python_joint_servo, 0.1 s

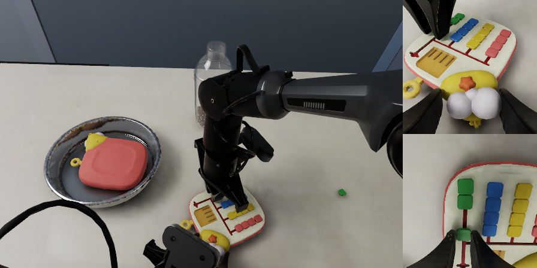R joints 45 123 -85 7 64 100, 285 -36 33, -4 1 -100, -88 -47 3, 13. L joints -82 121 -34 -61 -53 6, 175 -24 26, 74 -44 -51, -51 -86 1, 55. Camera 0 7 509, 68 -2 -73, 3 -100 4
right.servo_j([0.789, 2.146, -1.478, 0.114, 1.115, 1.748])
right.gripper.move(0.013)
left.servo_j([-1.434, 2.104, -0.585, -1.071, -0.922, 0.111])
left.gripper.move(0.055)

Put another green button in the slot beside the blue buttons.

right.servo_j([0.753, 2.127, -1.439, 0.111, 1.093, 1.710])
right.gripper.move(0.000)
left.gripper.move(0.014)
